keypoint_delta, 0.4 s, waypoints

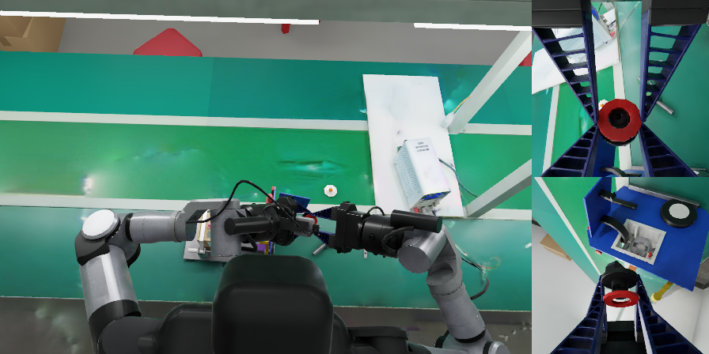R 135 932 292, -68 63 38, -7 46 -89, 37. L 122 955 306, 74 63 24, -9 44 -89, 41. Camera 1227, 1 91 41, 100 -1 0

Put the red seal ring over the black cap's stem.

R504504502498518468504484534 L499501501503482537496519464
